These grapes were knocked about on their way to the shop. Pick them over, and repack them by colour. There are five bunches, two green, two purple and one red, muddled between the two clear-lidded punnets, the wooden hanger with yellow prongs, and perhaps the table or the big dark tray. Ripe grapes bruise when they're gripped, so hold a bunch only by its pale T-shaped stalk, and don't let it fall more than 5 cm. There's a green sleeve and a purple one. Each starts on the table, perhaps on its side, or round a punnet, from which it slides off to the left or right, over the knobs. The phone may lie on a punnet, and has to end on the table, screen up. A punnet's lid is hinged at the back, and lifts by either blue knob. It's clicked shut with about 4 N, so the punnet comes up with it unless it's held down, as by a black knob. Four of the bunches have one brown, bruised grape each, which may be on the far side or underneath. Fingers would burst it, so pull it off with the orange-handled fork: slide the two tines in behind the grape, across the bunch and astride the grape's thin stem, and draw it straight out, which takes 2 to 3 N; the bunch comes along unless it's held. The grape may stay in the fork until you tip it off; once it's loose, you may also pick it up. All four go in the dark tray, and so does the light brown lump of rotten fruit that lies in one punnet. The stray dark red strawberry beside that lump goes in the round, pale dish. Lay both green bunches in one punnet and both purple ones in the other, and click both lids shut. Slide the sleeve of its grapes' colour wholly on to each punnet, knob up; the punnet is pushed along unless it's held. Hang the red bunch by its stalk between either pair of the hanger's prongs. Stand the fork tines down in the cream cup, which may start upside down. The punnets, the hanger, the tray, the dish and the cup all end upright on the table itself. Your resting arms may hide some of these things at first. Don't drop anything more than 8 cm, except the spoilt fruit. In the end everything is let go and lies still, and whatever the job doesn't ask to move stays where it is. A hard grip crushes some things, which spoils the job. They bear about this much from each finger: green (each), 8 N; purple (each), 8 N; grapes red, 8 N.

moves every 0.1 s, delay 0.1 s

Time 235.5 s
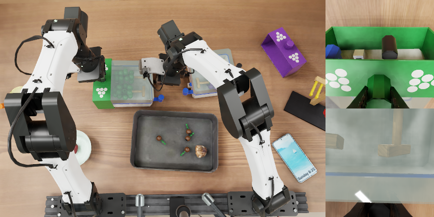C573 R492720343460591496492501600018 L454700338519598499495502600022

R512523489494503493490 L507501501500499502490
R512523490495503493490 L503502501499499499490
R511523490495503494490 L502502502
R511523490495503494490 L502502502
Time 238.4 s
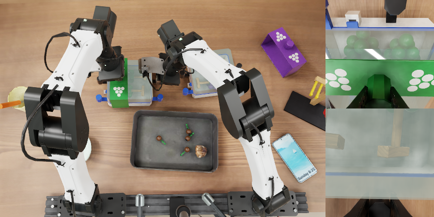C573 R492720343460591496494502600018 L470703340516599499494502600022

R512525489495501493490 L513501500501501502490
R512525489495501493490 L499498496500501501490
R508517492497501491490 L490497496501502500490
R505509496498501489490 L488497496502502499490
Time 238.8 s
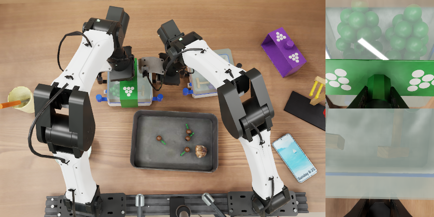C573 R492720343460591496494502600018 L474703340517599498494503600022

R502503498500501487490 L487500495
R499498499501501488490 L486502494500502501490
R498497499501500489490 L488502495500503504490
R498495499502500491490 L489501495501503505490
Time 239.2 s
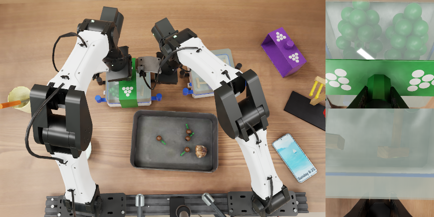C573 R492718343470595496495502600018 L473703341522597498493503600022

R499497500502499494490 L489501495501503505490
R498499499501500496490 L489501495501503506490
R498500499501499497490 L489501495501502506490
R498500499501499497490 L488501495501502506490
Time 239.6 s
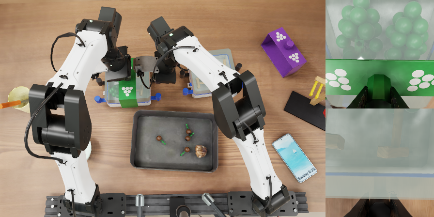C573 R491717343472596496495503600018 L473703341524597498493503600022

R498500499501499497523 L488501495501502507525
R499500499501499498523 L490501495500502506526
R498498501502500500515 L491498498501502505516
R497491505503500502500 L495496501502501503500
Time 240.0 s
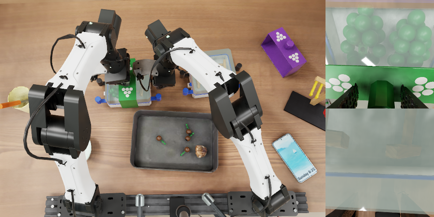C573 R492720341478597494495504600040 L471705339520598498494504600046

R498490504503500502500 L497495501
R498490503502500502500 L499495500
R498485504503500503500 L500489502
R499479505503500503500 L500484503502500499500
